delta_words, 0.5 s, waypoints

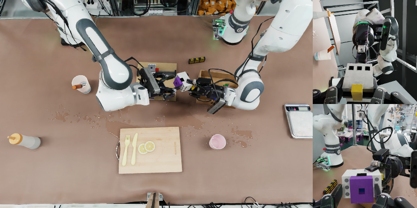R 79 780 383, 87 29 39, 42 -4 -91, 57. L 134 795 384, -96 -21 20, 24 -96 16, 45. Camera 1056, -1 94 34, 100 1 0

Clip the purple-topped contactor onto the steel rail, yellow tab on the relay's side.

R right 3 down 2 near 2 tipaway 0 close 56 L right 1 down 1 tipaway 0 close 40
